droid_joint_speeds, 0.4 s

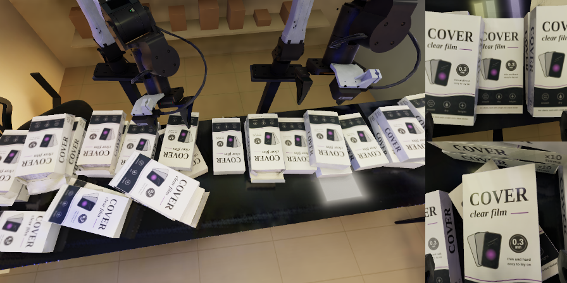R joints 42 94 69 -35 10 49, 321 -59 131, 49 20 -85, -10 -96 -28, 98. L joints 2 75 71 -65 1 2, 287 319 198, 36 0 -93, 1 -100 0, 98. Camera 604 51 583, -45 0 -89, 0 100 1

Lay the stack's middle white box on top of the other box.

[-0.01, 0.07, -0.18, 0.25, 0.00, -0.01, 0.00, 0.00, 0.00, 0.00, 0.00, 0.00, 0.00, 0.00]
